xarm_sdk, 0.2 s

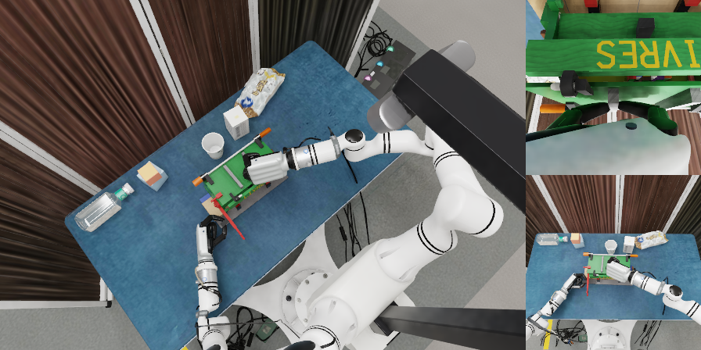R 468 -16 195, 73 -2 -68, 2 100 0, 8, tips -10 83 126, -8 117 132, -15 88 81, -33 87 76, -52 92 73. L 395 142 82, -3 -100 0, 99 -3 -10, 0, tips -8 90 131, -5 113 139, 6 89 89, 23 90 84, 42 97 82. Camera 139 207 1201, 26 -21 -94, -64 -77 0
right.set_servo_cartesian([468.0, -16.4, 194.9, 179.7, 46.8, 178.3])
right.set_gripper_position(68)
right.move_thumb(-9.5, 83.4, 126.0)
right.move_index(-7.8, 116.8, 131.6)
right.move_middle(-15.0, 88.0, 80.7)
right.move_ring(-32.9, 87.4, 75.9)
right.move_little(-51.9, 92.2, 72.7)
left.set_servo_cartesian([394.5, 141.6, 82.4, -91.3, 84.2, 177.2])
left.set_gripper_position(0)
left.move_thumb(-7.5, 89.5, 130.7)
left.move_index(-5.3, 112.6, 139.1)
left.move_middle(5.6, 89.0, 88.7)
left.move_ring(23.4, 90.3, 84.2)
left.move_little(41.9, 97.1, 81.7)

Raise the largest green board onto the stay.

right.set_servo_cartesian([469.3, -15.6, 202.2, 180.4, 40.2, 179.0])
right.set_gripper_position(0)
right.move_thumb(-9.5, 83.3, 126.1)
left.set_servo_cartesian([394.5, 141.5, 82.4, -92.1, 84.1, 176.5])
left.move_thumb(-7.5, 89.4, 130.8)
left.move_index(-5.3, 112.4, 139.0)
left.move_middle(5.6, 89.0, 88.8)
